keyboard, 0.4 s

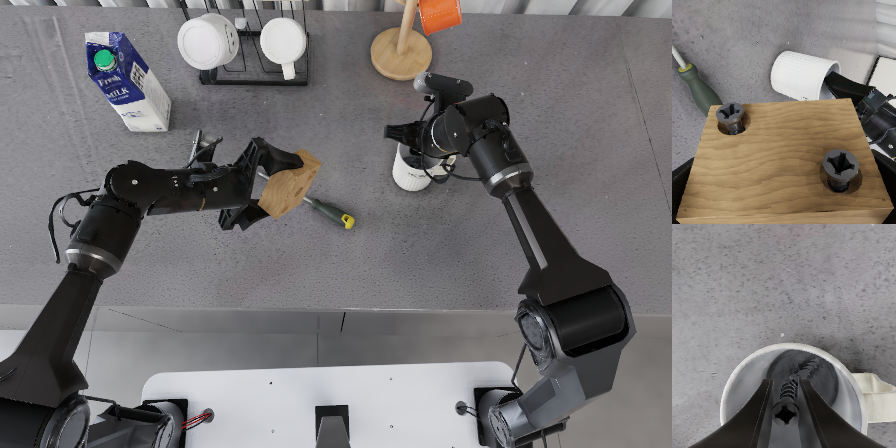R 155 682 383, -12 92 37, 99 15 -6, 14. L -78 613 274, 76 57 31, 42 -80 43, 88. Camera 789, 1 94 33, 100 -1 0

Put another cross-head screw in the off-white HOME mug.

R> f11 w2 z13 L> x41
